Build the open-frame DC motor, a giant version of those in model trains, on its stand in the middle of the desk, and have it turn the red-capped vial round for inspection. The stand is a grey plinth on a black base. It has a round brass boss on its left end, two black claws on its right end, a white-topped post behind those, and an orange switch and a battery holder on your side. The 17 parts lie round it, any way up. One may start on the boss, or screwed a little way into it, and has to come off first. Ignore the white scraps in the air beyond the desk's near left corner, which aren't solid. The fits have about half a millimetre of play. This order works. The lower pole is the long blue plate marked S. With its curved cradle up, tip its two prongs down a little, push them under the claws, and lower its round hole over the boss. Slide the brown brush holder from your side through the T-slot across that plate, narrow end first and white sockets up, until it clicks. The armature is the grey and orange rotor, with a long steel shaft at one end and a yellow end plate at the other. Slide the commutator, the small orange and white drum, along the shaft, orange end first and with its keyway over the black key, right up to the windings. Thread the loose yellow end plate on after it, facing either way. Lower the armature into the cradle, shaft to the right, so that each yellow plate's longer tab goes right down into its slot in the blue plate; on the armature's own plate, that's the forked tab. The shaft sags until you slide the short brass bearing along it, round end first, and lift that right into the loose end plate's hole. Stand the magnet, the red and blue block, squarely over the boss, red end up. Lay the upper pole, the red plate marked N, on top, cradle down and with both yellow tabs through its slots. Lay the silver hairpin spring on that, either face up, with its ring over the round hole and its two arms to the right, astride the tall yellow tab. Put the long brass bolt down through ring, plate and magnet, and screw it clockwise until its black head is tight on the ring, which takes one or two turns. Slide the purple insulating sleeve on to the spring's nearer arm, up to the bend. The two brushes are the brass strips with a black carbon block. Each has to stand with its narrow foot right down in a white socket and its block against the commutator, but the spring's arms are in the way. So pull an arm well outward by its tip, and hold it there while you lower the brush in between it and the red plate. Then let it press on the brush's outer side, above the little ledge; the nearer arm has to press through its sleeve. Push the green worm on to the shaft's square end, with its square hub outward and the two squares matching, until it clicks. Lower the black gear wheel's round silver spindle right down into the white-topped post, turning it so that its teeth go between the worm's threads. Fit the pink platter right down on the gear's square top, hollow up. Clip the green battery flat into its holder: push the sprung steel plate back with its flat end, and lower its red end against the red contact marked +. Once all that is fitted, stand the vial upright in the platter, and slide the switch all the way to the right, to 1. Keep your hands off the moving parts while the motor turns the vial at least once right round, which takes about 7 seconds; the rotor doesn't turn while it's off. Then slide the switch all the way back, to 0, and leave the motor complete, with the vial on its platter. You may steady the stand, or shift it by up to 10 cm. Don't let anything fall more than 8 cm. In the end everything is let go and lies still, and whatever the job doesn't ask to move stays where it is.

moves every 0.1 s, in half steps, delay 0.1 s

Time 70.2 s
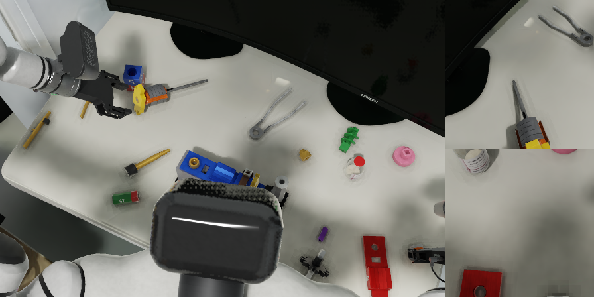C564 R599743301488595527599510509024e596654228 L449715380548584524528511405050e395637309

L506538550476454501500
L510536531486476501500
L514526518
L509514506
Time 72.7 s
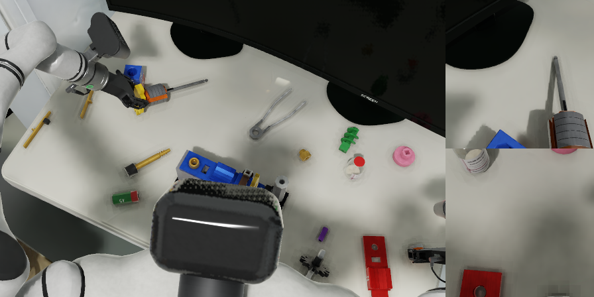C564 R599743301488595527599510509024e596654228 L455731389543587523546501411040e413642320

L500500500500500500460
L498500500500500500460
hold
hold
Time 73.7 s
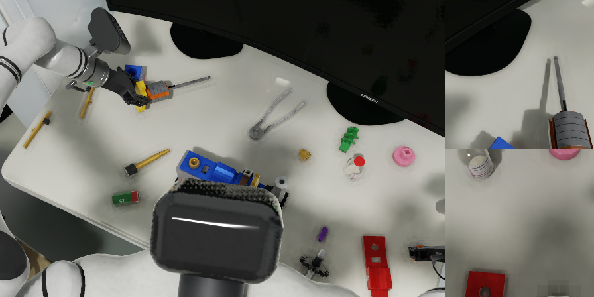C564 R597738301488596527599509512024e598651229 L457725388544587522546500411040e409639319

R476442523502444481490 L541426451502516498490
R480458521503426473490 L551428432501524496490
R476464521502420471490 L565434421499528494490
R478468521503418473490 L567436421499526494490
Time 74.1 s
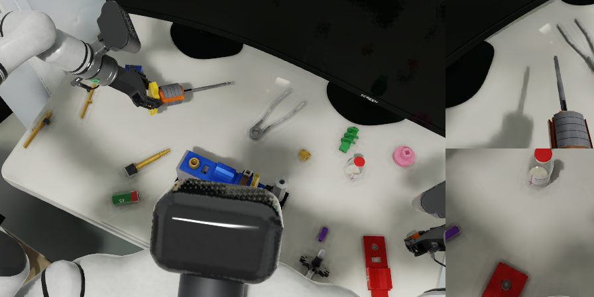C564 R591728305491597523582493557024e604645234 L469710375550585515532498405040e402634317

R481468524501418473490 L573438419500528492490
R479468525499418474490e522482557 L575438419502528489490e493498497
R477468527499416476490e517484562 L575440419502528489490e500502500
R475470526499418478490 L576442415502530489490
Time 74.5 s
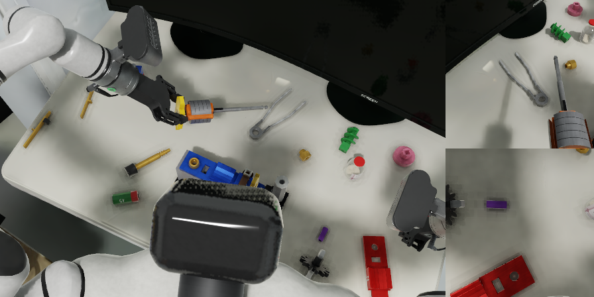C564 R586722310496598519531483594024e608641245 L484697358558582505512498401040e400631317

R474470524497418478490 L573444419501532487490
R475470526496416478490 L573444428503532485490
R475468528496416478490 L549464451501526487490
R475468528496418480490 L530476469502520489490
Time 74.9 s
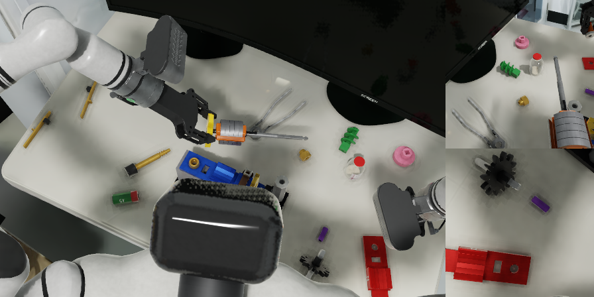C564 R581717314501599514469486594024e610635259 L498687344564576492489499401040e402631318

R473470526494418481490 L510492490501508494490
R473470526492418481490 L507496494
R471470526492416483490
R473470528491416486490e479482566
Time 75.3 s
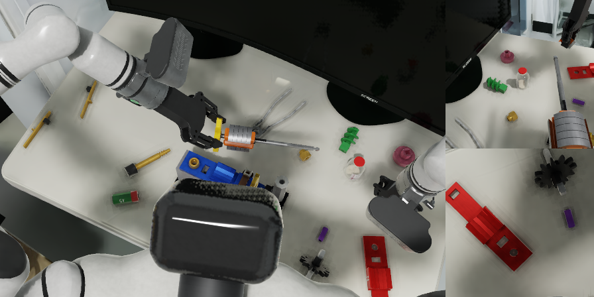C564 R575711318506599511419498558024e608630273 L499686342566575490485500401040e403632318

R473470526489418486490e475484565
R466472525489418486490
R466472523487416488490
R466472525485418489490
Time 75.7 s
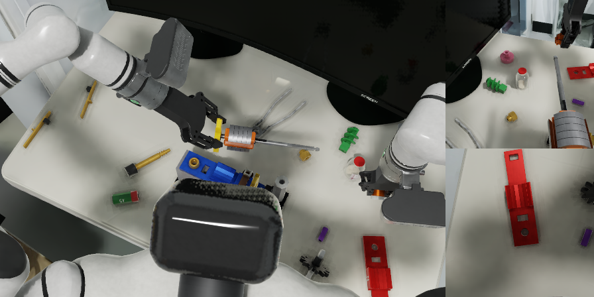C564 R570706323510599506401511499024e603625286 L499686342566575490485500401040e403632318

R466472525485418489490
R464472524486416491490
R466472523484418493490
R466474523482418492490
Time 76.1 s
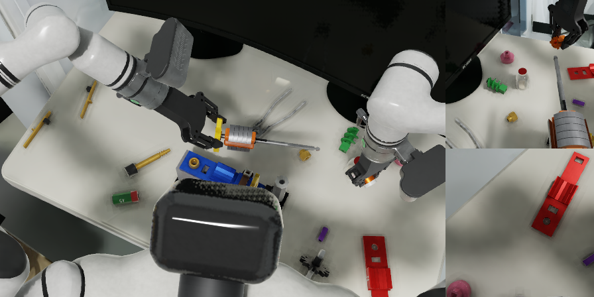C564 R563700327515599503421513440024e595621297 L499686342566574490486500401040e403632318

R464474522480418492490e448490545
R462472522480418494490e445492542
R459474521481426496490
R457474521481430496490
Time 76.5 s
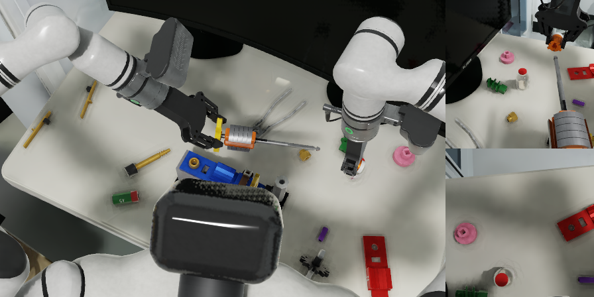C564 R557695332520598498469505405024e585618305 L499686342566574490486500401040e403632318

R459478517489460498490
R460482514498490500490
R477492507
R490498502
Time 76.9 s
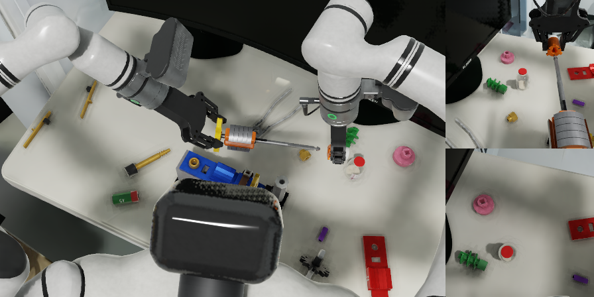C564 R550692335521598497485500401024e577615309 L499686342566574490486500401040e403632318

hold
hold
R490498502509498492490
R480496504519498484490
R477496505514496489490
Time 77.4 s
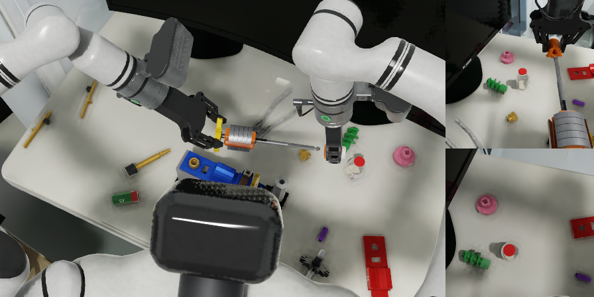C564 R548692335526596503485508401024e575615311 L499686342566574490486500401040e403632318

R478498504
R482498504
R482498504
R468498505e473486508
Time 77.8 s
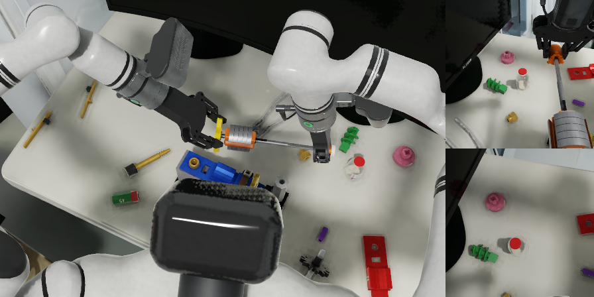C564 R544691336527596506486510401024e569614312 L499686342566574490486500401040e403632318

R454498505e459486510
R444496507
R448498507
R468498503
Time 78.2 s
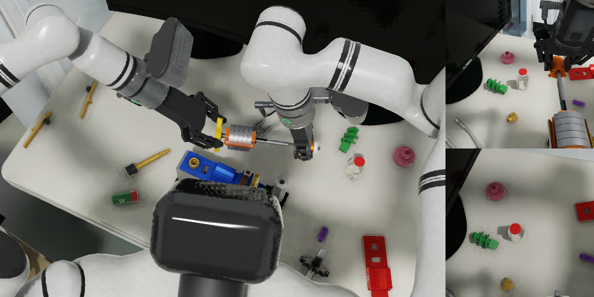C564 R535691337528596505486510401024e562613314 L499686342566574490486500401040e403632318

R474498501
R472500504
R470500504
R470500504
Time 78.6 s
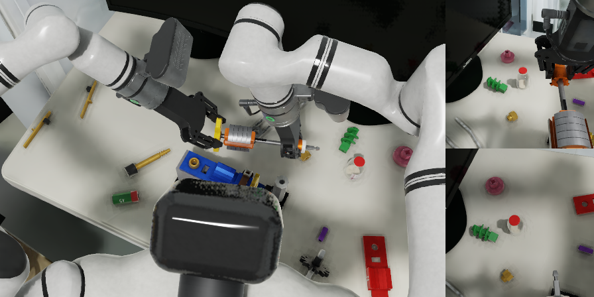C564 R532690338529595505485509402024e556612315 L498686343566575490486500401040e403632318

R468500505 L504496499
R482500502
R484500501
R484500501
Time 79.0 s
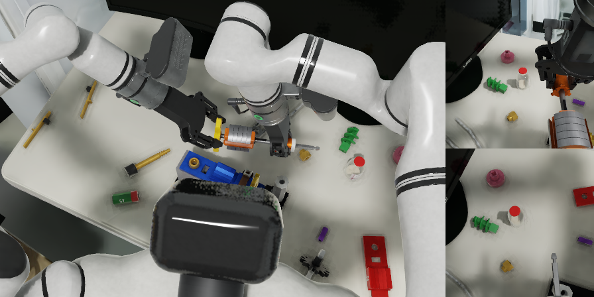C564 R527690338528596505486510401024e553612315 L499686342566574490486500401040e403632318

R484500501
R480500502
R480500502
R482500502
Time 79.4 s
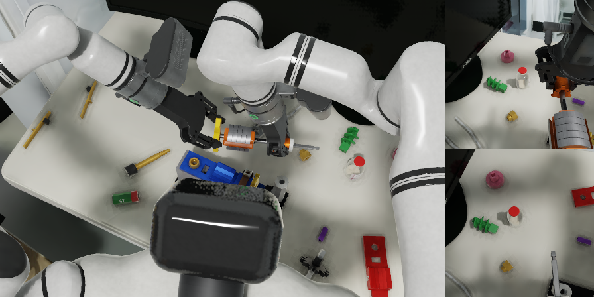C564 R527690339530595505486510402024e551612315 L499686343566575490486500401040e403632318

R484500501e500490500
R486500501
R488500500
R492500502
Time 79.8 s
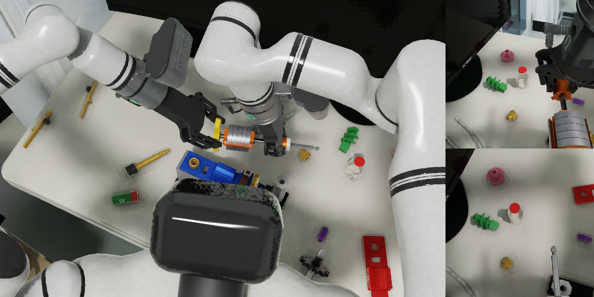C564 R524690339527596506486510401024e550611315 L499686342566574490486500401040e403632318

hold
hold
R498500500
R494500499
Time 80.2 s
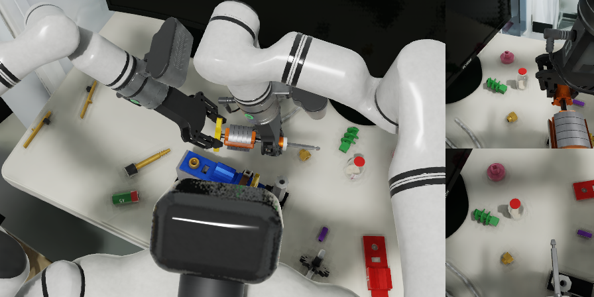C564 R524690339527596506486510401024e550611315 L499686342566574490486500401040e403632318

R490500500
R488500500
R482500502
R478500503
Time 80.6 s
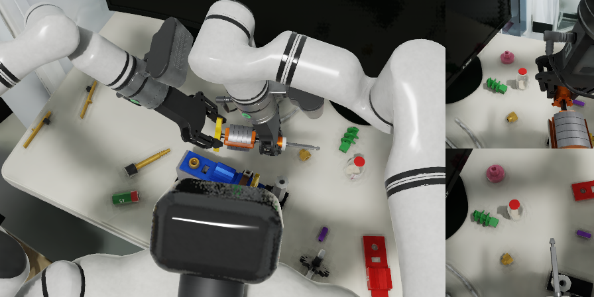C564 R523690339529596505486510401024e548611315 L499686342566574490486500401040e403632318

R478500503
R480500502
R480500502
R478500503
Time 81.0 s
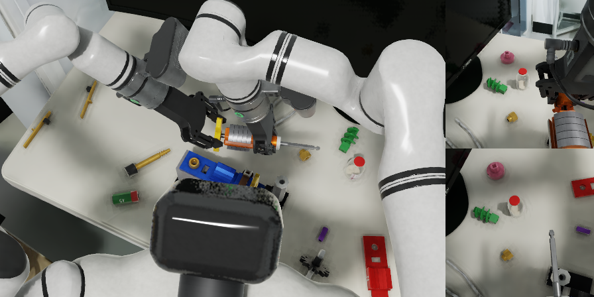C564 R520690340528596506486510401024e545611315 L499686342566574490486500401040e403632318

R488500500
R494500499
R496500499
R496500501
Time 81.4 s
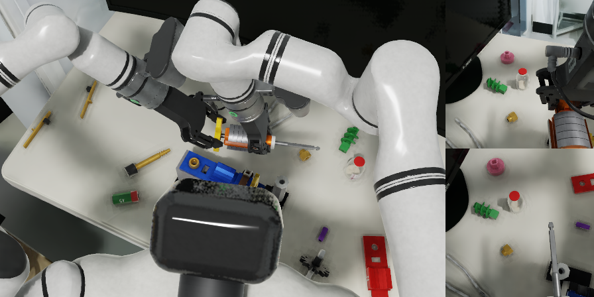C564 R519690340528596506486510401024e544611315 L499686342566574490486500401040e403632318

R496500501
R496500501
R496500501
R496500501
R496500501
R496500499
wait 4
R496500501500500502514
R496500501500500502508
R498500500500500502506
R510498500
R511498502
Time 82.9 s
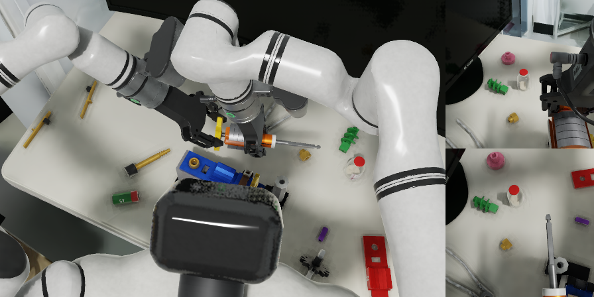C564 R517690339526596506487509401032e544610315 L499685343566574490486500401040e403632318

R507500503
R504500501
hold
hold
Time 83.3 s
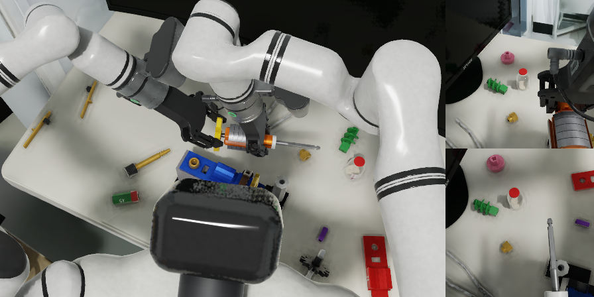C564 R518690340527596506487510401032e544610315 L499686343566574490486500401040e403632318

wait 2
R496486499
R492470500
R494452489501500504500
R501440477504500507500
R515454472508502517500 L486498501500504502490
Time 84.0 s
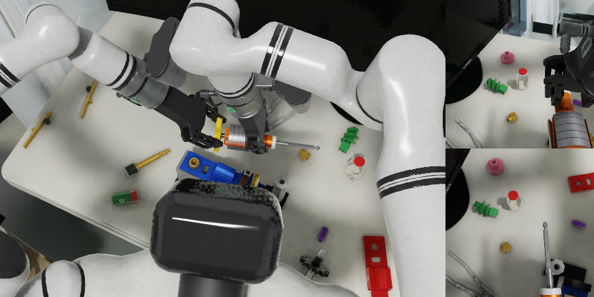C564 R517681337525597507486511402032e548607314 L499686343566574490486500401040e403632318

R525476472509502525500 L470494502501510506490
R533488471510504529500 L437500509502514508490
R534488468511504532500 L411508512501516506490
R538490466511504532500 L399536513500512508490
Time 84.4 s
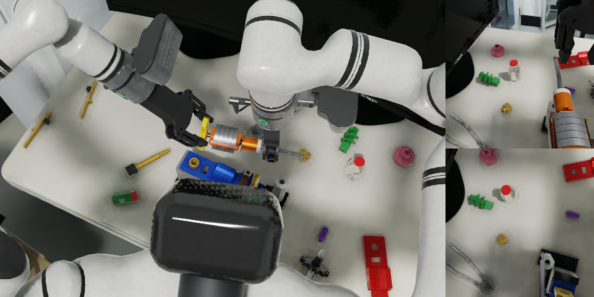C564 R522677330505599515483515403032e569606311 L487687344562577485475500403040e401631318

R542492467511506532500 L404554510499512506490
R542494465509504533500 L423574502499512506490
R542494465509504533500 L440586496499508504490
R538496468508506529500 L474568491
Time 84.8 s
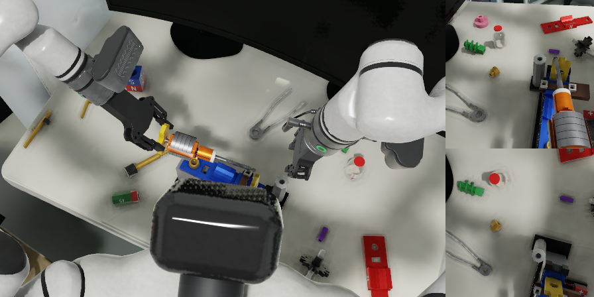C564 R529675323482596523478518404032e593612298 L471700345557580480466501406040e399633315

R535500470505506525500 L496546491
R529500474503504524500 L509518494
R527500474503504522500 L502508498
R525500474503504522500
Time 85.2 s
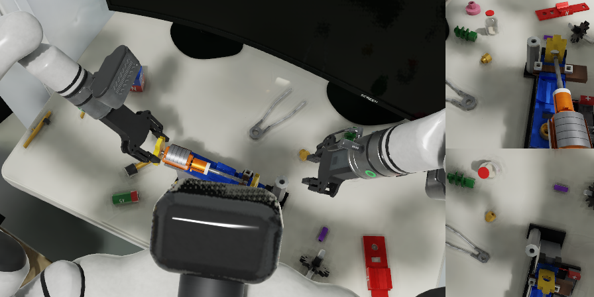C564 R535674318466590527473519405032e608620277 L470706344557580480467500406040e399637314

R525500474503504522500
R523500473503504524500
R521500471503504526500
R524500468502504530500
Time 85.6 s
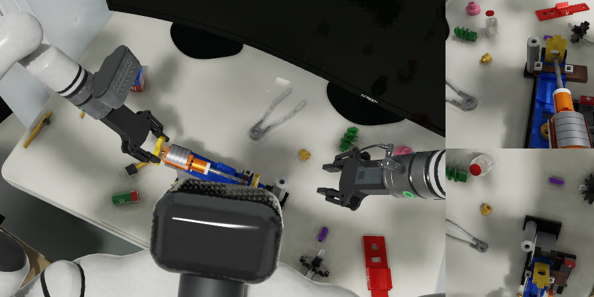C564 R540674314453582531470518406032e611630255 L470706344557580480467500406040e399637314

R528498468503504534500
R529496463504504540500
R531494461505504544500
R529492461503504546500
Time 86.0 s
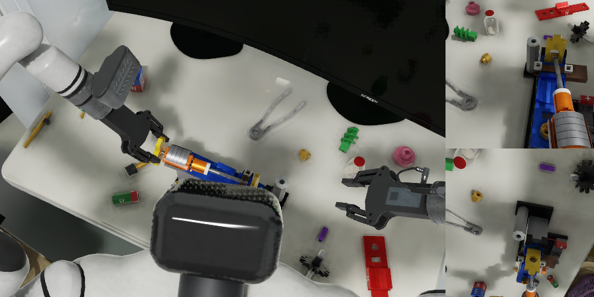C564 R547673307434566535466515407032e605643235 L470706344557580480467500406040e399637314

R527492464503502546500
R523490471505502544500
R518490478505500544500
R507492486505498532500
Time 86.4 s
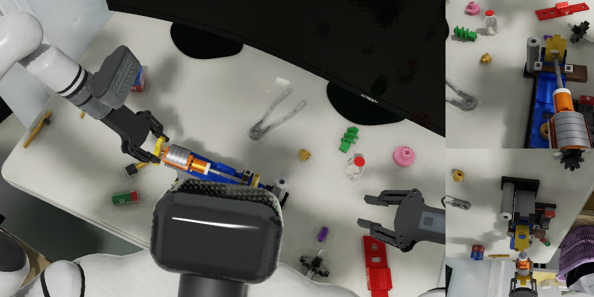C564 R553672300417542537462507408032e597651227 L470706344557580480467500406040e399637314

R499494496503498522500
R498494500502500510500
R498496500
R498496502
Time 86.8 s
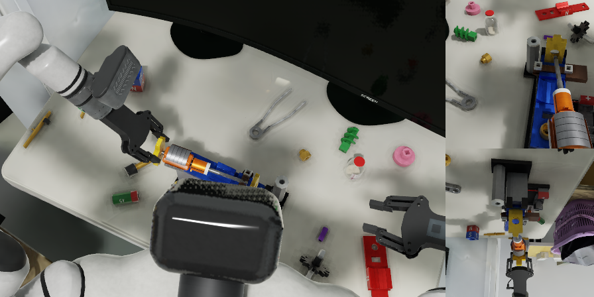C564 R553671299414535537462504407032e596653228 L470706344557580480467500406040e399637314

hold
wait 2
L509500496
L519500492500500502490
L524500489
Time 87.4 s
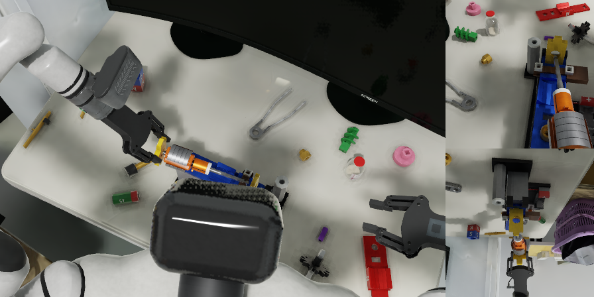C564 R553671300414534537462504408032e596653227 L472706343557580480467499406040e400637314

L523500491
L523502491502500502490
L523502491
L524500489501500504490
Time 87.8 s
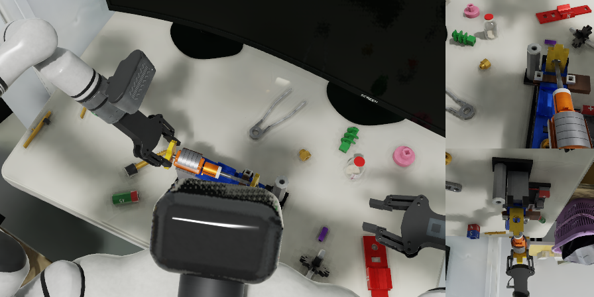C564 R553671300414534537462504408032e596653228 L477706341556581481467500406040e400637314

L526502488501498504490
L530500488503498504490
L528502486
L528500488503500504490
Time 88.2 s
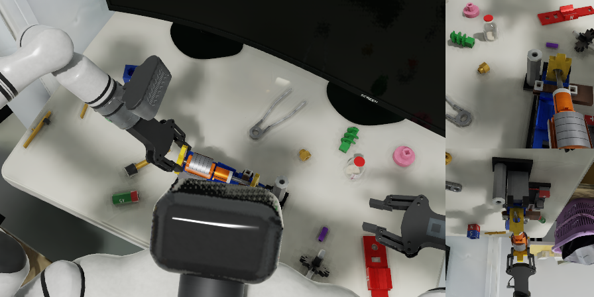C564 R553671300414534537462504408032e596653228 L483706339554582482469499405040e402637315

L525500491
L521500494502498502490
L517500494
L515500495503500504490
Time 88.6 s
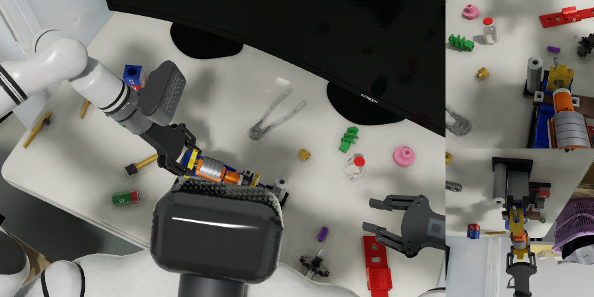C564 R553671300414534537462504408032e596653228 L487706337553583483470500405040e403638316

L513500495
L516500497
L514502497
L512500498
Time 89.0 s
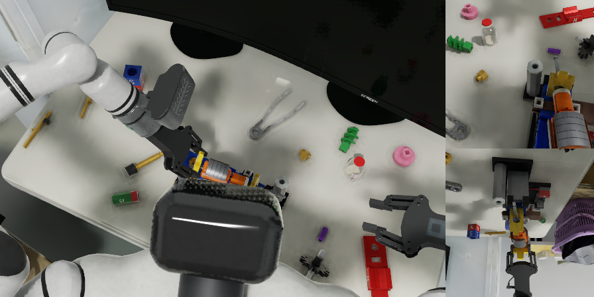C564 R553671300414534537462504408032e596653228 L490707336552584484470500405040e404637317

L506500499
hold
hold
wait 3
L501500504496504491490
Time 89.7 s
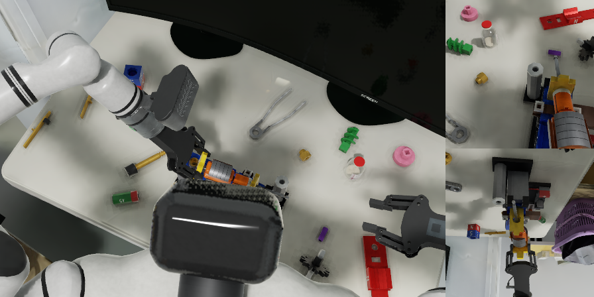C564 R553671300414534537462504408032e596653228 L490707336552584484470500405040e405638317

L502498508494510483490
L504500511494512489490
L510500508495514497490
L514496509498516498490
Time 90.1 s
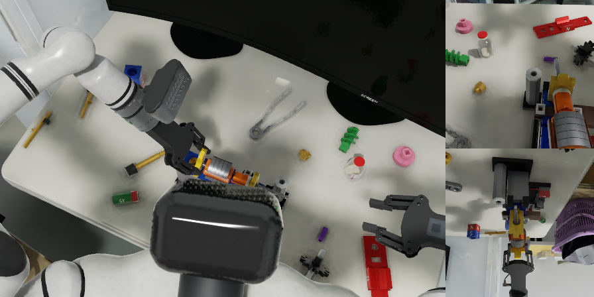C564 R553671300414534537462504408032e596653228 L491707339556580477462500408040e408639319

L512498508498516498490
L511498504498514498490
L511498496498508500490
L512498491
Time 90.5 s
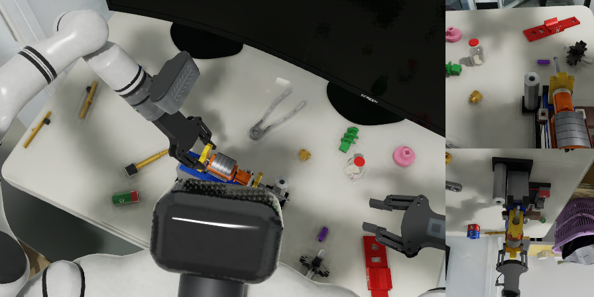C564 R553671300414534537462504408032e596653228 L493707340554579472454500411040e414639322

L507498494
hold
hold
hold
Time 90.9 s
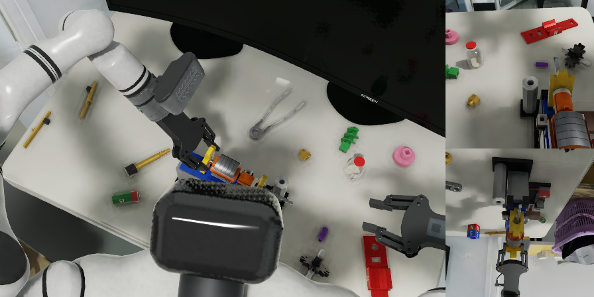C564 R553671300414534537462504408032e596653228 L494707339554579471453500412040e415639322

L496504501499500494490
L494510501498500490490
L492512502494498489490
L496510501492498489490
L496510501494498489490
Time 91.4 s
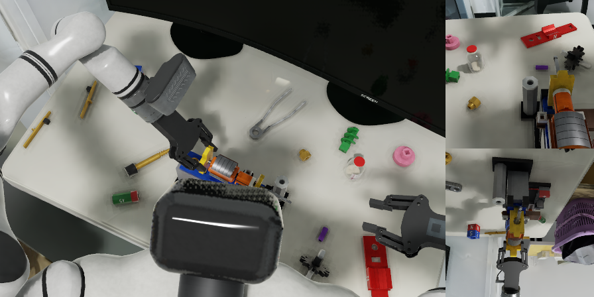C564 R553671300414534537462504408032e596653228 L493709340559575469453501412040e415641321

L496512501494498491490
L498512500497498495490
L500514500
L500508500
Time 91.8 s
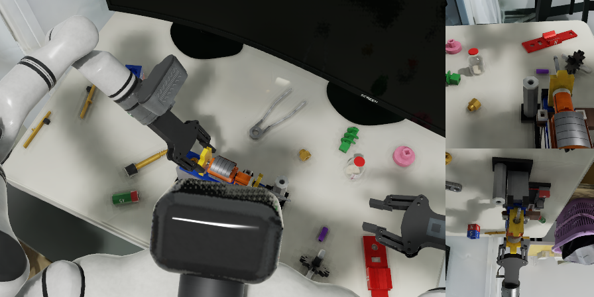C564 R553671300414534537462504408032e596653228 L492711340562572468453501411040e416643321

L500510500
L500512500
L500510500
L500504500
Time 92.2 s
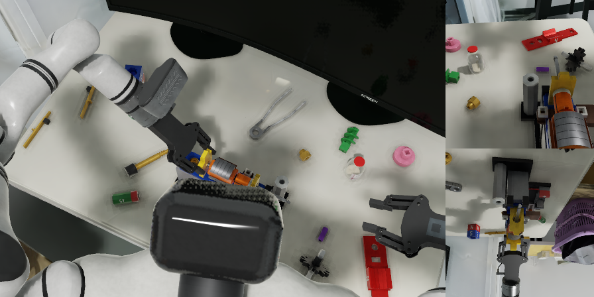C564 R553671300414534537462504408032e596653228 L492713340562572468454501411040e416644320

hold
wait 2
L500502500500500500514
L500502500500500500507
L500502500500500500506
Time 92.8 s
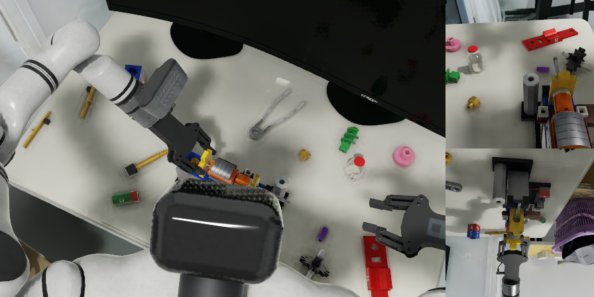C564 R553671300414534537462504408032e596653228 L493713340563571468454501411048e416644320

hold
hold
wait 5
R500504502505496495500 L491490504
R499506504508494488500 L483480508
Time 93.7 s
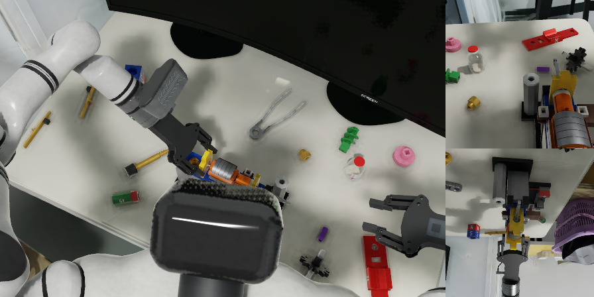C564 R553671300414535537463506407032e596653229 L492713340562571468453501412048e415644320

R498526519516486470500 L459462519
R497542535526480456500 L439450523503500495500
R495560556528474449500 L435472511511502485500
R493572567530468447500 L437502493517502476500
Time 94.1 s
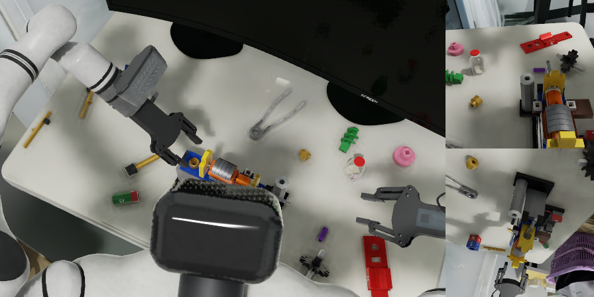C564 R552679307421552532480529406032e598654236 L482705343566569470452507413048e409642317

R492580577530464447500 L441520480519500474500
R490584582526462448500 L447522480521498473500
R489584586524458448500 L453524479523500475500
R487584586522456450500 L455526479521498475500
